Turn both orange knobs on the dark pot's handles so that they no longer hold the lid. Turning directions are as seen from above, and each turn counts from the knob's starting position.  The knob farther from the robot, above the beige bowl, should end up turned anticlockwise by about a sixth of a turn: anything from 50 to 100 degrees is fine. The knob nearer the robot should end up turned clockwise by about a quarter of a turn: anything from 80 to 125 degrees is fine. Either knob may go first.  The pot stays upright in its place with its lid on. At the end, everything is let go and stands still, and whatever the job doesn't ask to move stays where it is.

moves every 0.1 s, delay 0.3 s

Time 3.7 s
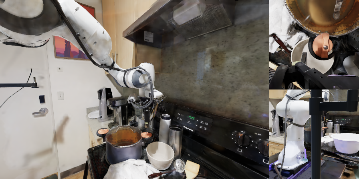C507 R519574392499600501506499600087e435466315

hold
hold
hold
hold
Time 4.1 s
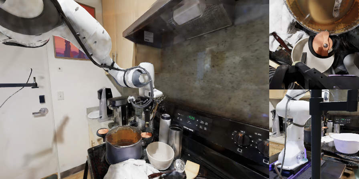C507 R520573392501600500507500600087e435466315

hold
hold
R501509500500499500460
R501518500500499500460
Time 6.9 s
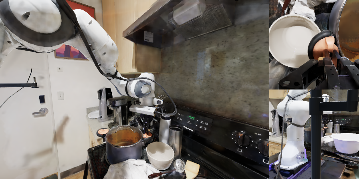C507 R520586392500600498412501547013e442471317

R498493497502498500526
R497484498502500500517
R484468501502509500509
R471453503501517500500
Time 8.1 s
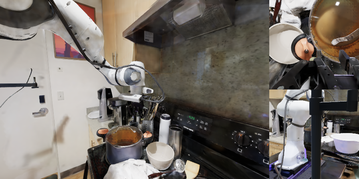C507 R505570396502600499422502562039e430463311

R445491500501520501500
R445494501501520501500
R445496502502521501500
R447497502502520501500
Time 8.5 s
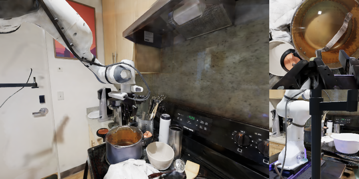C507 R491568397501600498434502575039e423460308

R447500502503520500500
R449502502503520500500
R452504502503519500500
R464502500503515500500
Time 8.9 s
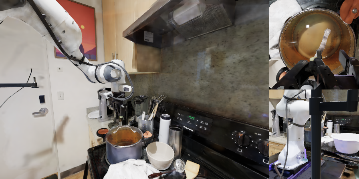C507 R477568398500600497449503586039e417458306

R470503500503513500500
R474504500503512500500
R476505500503512501500
R477505501503510501500
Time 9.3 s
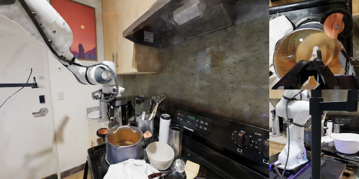C507 R465570400500600497463503593039e412456304

R480503501503509501500
R482502501503508500500
R484501501503507500500
R484501501503507500500
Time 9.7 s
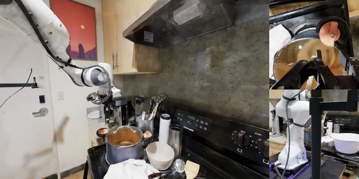C507 R459572400500600497472503596039e411456303

R484500500502506501500
R486500500502506501500
R488498500503505501500
R491497500503504500500
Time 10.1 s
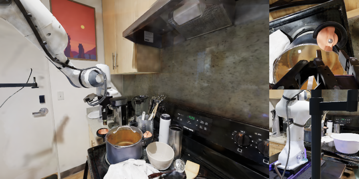C507 R456574400500600498476502597039e410456303

R492497500503503500500
R492496500502503500500
R493496500502502501500
R494497500
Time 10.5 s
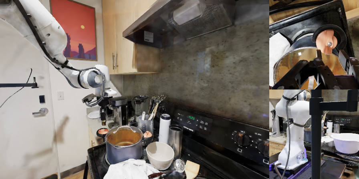C507 R455575400500600498479502598039e410456303

R496497500
R498499500
hold
hold
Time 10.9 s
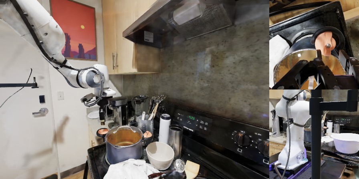C507 R453574400500600499481501598039e409456302

hold
hold
R500509502
R500517504
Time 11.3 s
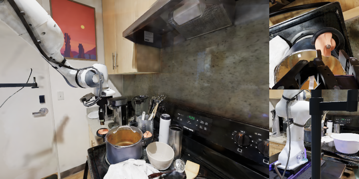C507 R453573400500600500481500598039e408456302

R500527504
R501534505500499500500
R501533504
R502529503
R503521503
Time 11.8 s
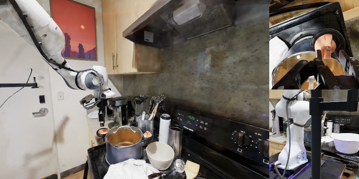C507 R452577400500600500481499598039e409456303

R504514503
R504508502498499498460
R504505502498499498460
R504504502499499498463
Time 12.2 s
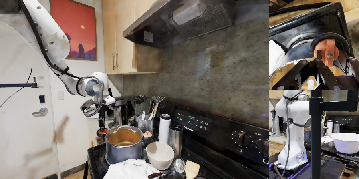C507 R452585401498600501481499598039e412457306

R504503502499499498473
R504503502499510498483
R504504501498521499487
R504504501498538499487
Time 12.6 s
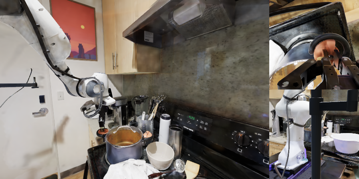C507 R452586401499600501480499598015e413457307

R504504501498550499487
R504504501498558499490
R504504500498561500490
R504504500499563500490
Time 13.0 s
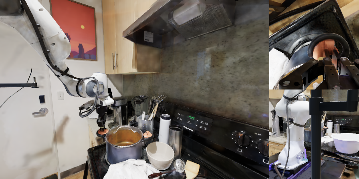C507 R452586401499600501505499600013e413457307

R504504500498564500490
R504504500498564500490
R504504499498565500490
R504504499498557500490
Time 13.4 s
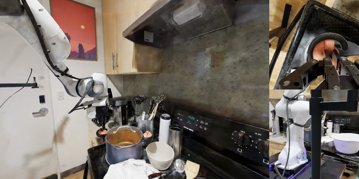C507 R452586401500600501564499577013e413457307

R503504499498549501490
R503504499498532501490
R503503499498518501490
R502503499497508501527
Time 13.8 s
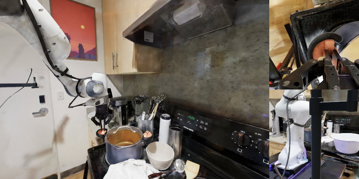C507 R452586401500600502597499524013e413457307

R502503499497504501527
R502494499497502501526
R502485499497501500517
R503463501498500500540
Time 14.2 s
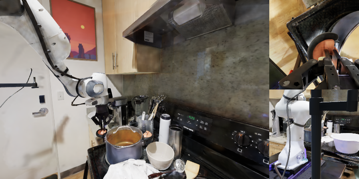C507 R452586401500600502600500504017e413457307

R502443501499500500540
R502436500499500500540
R500437498500500501538
R498457497500499501529
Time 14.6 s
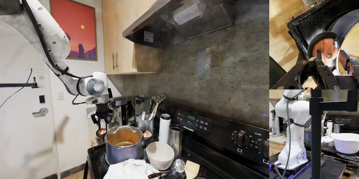C507 R453582401500600500600500503045e412457306

R497476497499499502520
R497491497499498502511
R498497498499498503500
R498498499499498503500
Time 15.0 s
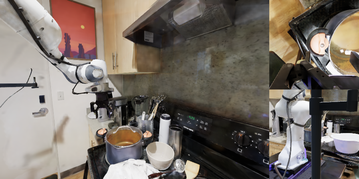C507 R454567402502600501600498502080e407455300

R498498499499498503500
R499498500
R500497501
R500498502
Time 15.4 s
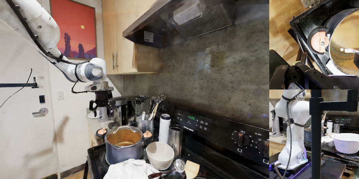C507 R453566401502600500600498502087e406455299

R500499502
hold
hold
hold
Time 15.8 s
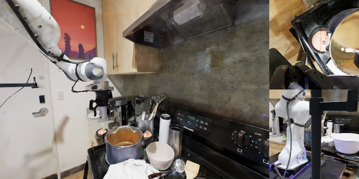C507 R453565401500600500600500503087e406455299

hold
hold
hold
hold
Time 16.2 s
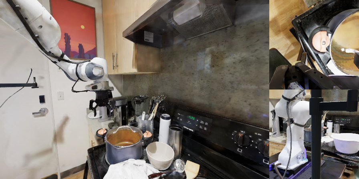C507 R453565401500600500600500504087e407455300

hold
hold
hold
hold
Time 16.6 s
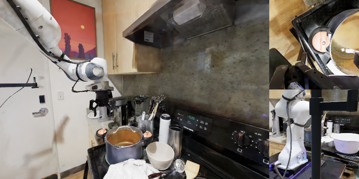C507 R453565401500600500600500504087e407455300

hold
hold
hold
hold
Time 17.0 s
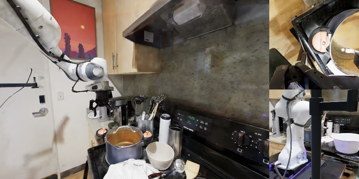C507 R453565401500600500600500504087e407455300

hold
hold
hold
hold
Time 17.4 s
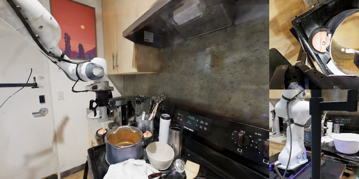C507 R453565401500600500600500504087e407455300

done
